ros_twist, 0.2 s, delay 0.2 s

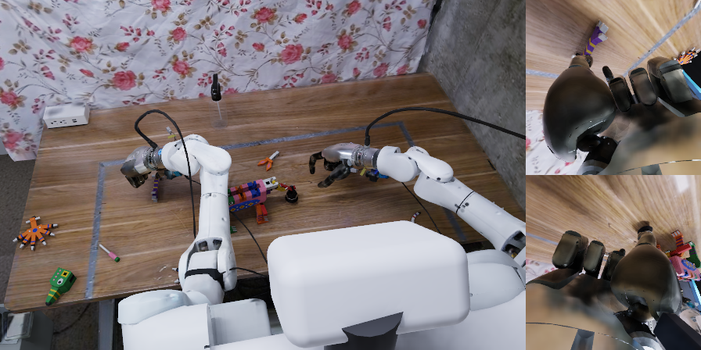R 546 -151 95, -8 51 -86, -98 -18 -2, 39, tips -1 -146 240, 0 -196 241, 9 -149 145, 31 -152 139, 49 -153 126. L 638 331 82, 16 -2 -99, 16 99 1, 25, tips -32 154 225, -31 187 222, -17 158 128, 3 162 122, 21 171 111. Camera -174 120 1060, 61 -9 -78, -15 -99 0

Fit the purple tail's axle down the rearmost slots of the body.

right_twist: {linear: {x: 0.000, y: 0.000, z: 0.000}, angular: {x: 0.00, y: 0.00, z: 0.00}}
right_gripper: {position: 0.042}
right_thumb: {thumb_x: 0.000, thumb_y: 0.000, thumb_z: 0.000}
right_index: {index_x: 0.000, index_y: 0.000, index_z: 0.000}
right_middle: {middle_x: 0.000, middle_y: 0.000, middle_z: 0.000}
right_ring: {ring_x: 0.000, ring_y: 0.000, ring_z: 0.000}
right_little: {little_x: 0.000, little_y: 0.000, little_z: 0.000}
left_twist: {linear: {x: 0.009, y: 0.006, z: -0.035}, angular: {x: 0.04, y: -0.01, z: -0.01}}
left_gripper: {position: 0.028}
left_thumb: {thumb_x: 0.000, thumb_y: 0.000, thumb_z: 0.000}
left_index: {index_x: 0.000, index_y: 0.000, index_z: 0.000}
left_middle: {middle_x: 0.000, middle_y: 0.000, middle_z: 0.000}
left_ring: {ring_x: 0.000, ring_y: 0.000, ring_z: 0.000}
left_little: {little_x: 0.000, little_y: 0.000, little_z: 0.000}
